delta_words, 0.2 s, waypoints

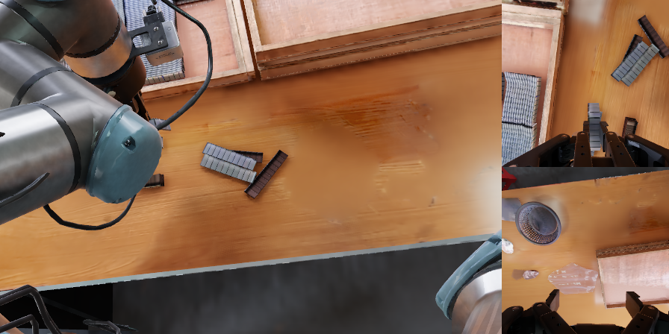R 379 301 353, 1 88 48, -100 0 2, 88. L -213 656 359, 0 100 0, 29 0 -96, 17. Camera 713, -8 91 40, 100 9 0

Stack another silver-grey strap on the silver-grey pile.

R open 1 L left 20 down 1 near 7 cw 10 close 11
